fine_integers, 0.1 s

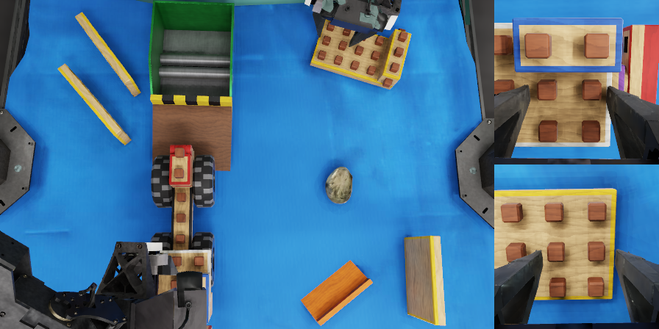R 252 -162 46, -24 9 -97, 29 96 1, 51. L -201 105 124, 1 -36 -93, -100 -1 -1, 55. Camera -134 11 681, 21 -2 -98, 1 -100 2
25177,-16230,4554,-4163,-28583,-755,5099,-20072,10456,12404,20335,-20130,3875,5536

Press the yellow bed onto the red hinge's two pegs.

24950,-16328,3722,-4197,-28473,-513,5116,-19605,10441,15537,20214,-20064,3914,5572
